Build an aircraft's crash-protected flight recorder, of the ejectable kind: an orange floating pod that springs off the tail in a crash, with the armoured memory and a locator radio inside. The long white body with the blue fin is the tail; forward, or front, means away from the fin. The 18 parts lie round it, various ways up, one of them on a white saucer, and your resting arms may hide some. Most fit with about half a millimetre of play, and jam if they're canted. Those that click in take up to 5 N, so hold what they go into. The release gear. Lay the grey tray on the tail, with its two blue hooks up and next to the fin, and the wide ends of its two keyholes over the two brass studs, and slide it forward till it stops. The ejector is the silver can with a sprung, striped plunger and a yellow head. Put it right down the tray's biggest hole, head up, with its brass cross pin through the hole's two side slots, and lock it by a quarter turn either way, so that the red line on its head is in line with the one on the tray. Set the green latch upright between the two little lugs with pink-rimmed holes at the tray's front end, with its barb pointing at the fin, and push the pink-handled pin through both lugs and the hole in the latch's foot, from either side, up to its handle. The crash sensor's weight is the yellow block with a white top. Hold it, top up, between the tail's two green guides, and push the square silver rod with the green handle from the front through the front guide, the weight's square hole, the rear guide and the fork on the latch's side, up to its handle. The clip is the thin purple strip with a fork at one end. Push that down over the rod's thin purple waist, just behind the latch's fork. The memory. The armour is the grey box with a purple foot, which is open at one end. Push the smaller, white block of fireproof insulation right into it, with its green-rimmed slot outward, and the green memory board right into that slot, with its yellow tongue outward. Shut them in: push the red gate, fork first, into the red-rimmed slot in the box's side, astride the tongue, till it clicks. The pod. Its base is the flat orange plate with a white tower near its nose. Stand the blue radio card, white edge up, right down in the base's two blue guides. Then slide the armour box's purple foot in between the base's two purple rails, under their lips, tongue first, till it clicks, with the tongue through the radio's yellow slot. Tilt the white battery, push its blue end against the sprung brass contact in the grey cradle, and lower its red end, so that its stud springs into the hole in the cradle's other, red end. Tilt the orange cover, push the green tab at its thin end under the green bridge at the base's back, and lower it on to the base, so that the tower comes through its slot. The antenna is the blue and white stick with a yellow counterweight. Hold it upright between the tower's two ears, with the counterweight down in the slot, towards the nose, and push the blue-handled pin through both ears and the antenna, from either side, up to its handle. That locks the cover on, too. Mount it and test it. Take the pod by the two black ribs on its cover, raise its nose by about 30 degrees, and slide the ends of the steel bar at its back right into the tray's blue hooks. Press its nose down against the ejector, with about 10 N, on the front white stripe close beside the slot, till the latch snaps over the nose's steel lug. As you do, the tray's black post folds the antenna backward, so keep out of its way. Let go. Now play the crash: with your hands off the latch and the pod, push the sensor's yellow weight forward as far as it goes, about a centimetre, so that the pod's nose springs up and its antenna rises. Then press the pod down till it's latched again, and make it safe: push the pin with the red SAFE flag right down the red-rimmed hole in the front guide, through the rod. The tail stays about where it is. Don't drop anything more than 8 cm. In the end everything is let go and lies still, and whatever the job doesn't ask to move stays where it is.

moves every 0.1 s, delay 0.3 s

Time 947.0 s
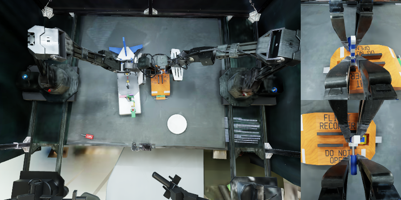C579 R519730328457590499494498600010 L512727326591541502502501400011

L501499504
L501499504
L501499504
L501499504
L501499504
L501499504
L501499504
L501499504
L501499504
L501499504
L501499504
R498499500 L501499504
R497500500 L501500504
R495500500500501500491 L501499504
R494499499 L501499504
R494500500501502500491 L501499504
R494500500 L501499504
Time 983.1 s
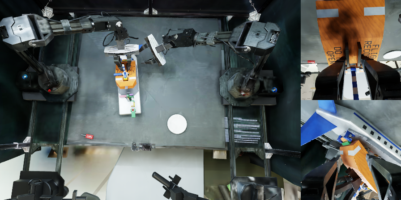C579 R484720343423563491546545423044 L469712324505585447600498506024

R501493494
R501493494
R501493494
R501493494
R501493494
R501493495
R501492498
R500493499
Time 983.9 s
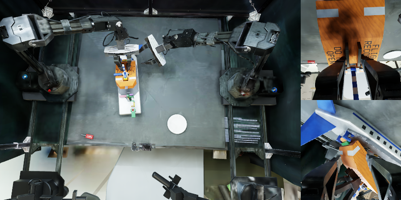C579 R484721342423563491546545423044 L469712324505585447600498506024

R499494500
R500496500
R500496500
R500496500
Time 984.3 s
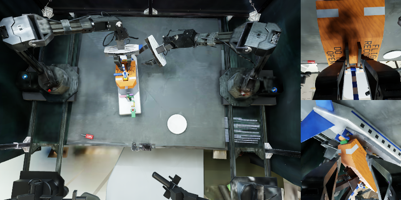C579 R485720341423563491546546424044 L469712324505585447600498506024

R499495501
R499495501
R499496500
R499496500
R499496500
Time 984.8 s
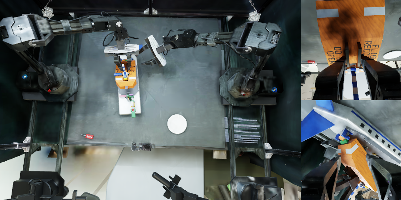C579 R485720341423563491546546424044 L469712324505585447600498506024

R499496501
R499496501
R505492497501499500500 L499500500500500500514
R510489494502497500500 L500499500500500500507
R521480483507490499493 L500498501
R530473474511484498493 L500496503
R526467467516478499476 L500489507
R519467463519474499480 L500482512
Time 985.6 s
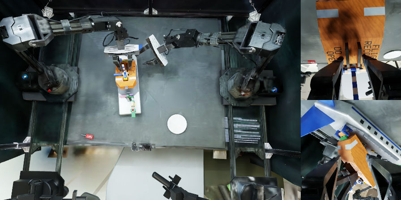C579 R487717340423563490549548427043 L469712323505585447600498506032

R506473462520473498478 L500470518501500498500
R495476462521472497487 L499462523502500497500
R479478466523473498489 L493462518508506492500
R469480469524474499500 L487466509513513487500
